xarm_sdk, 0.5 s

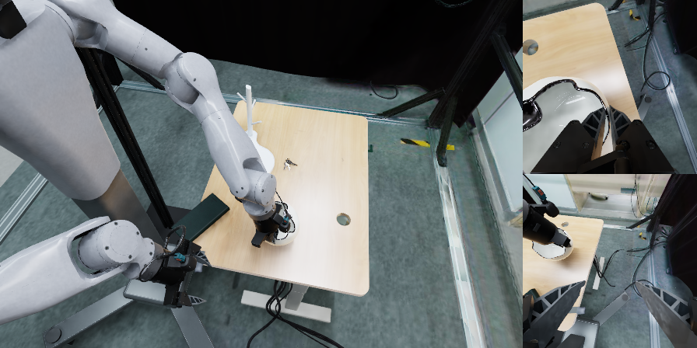R 364 -195 228, 59 9 -80, 15 -99 -1, 78. L 494 -3 99, 26 -7 -96, -28 -96 0, 5. Camera 535 -394 953, -11 59 -80, 98 20 0
right.set_servo_cartesian([364.2, -195.3, 227.9, -179.5, -36.5, 8.0])
right.set_gripper_position(850)
left.set_servo_cartesian([493.9, -2.8, 98.5, -179.9, -15.6, -16.5])
left.set_gripper_position(57)

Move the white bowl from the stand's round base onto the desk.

left.set_servo_cartesian([490.9, -13.8, 97.0, -180.0, -15.3, -16.5])
left.set_gripper_position(0)
